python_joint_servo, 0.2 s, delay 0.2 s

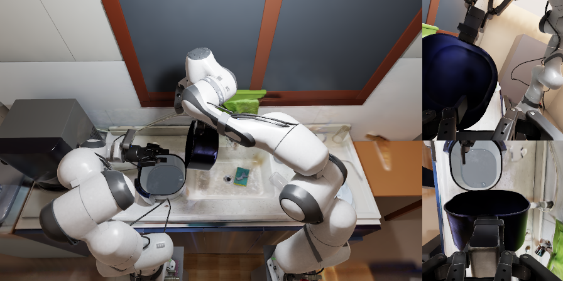R joints 10 12 33 -79 -6 90 -47, 480 77 466, 1 1 -100, 100 -3 1, 39. L joints 12 0 18 -137 -62 74 119, 394 238 350, -4 -99 -10, -92 0 39, 57. Camera -124 42 1277, 54 0 -84, -1 -100 0
right.servo_j([0.180, 0.210, 0.569, -1.382, -0.107, 1.570, -0.822])
right.gripper.move(0.039)
left.servo_j([0.214, 0.005, 0.308, -2.395, -1.075, 1.284, 2.082])
left.gripper.move(0.057)

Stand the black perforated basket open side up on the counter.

right.servo_j([0.170, 0.217, 0.579, -1.369, -0.121, 1.545, -0.850])
right.gripper.move(0.000)
left.servo_j([0.169, -0.143, 0.255, -2.543, -1.083, 1.471, 2.331])
left.gripper.move(0.056)
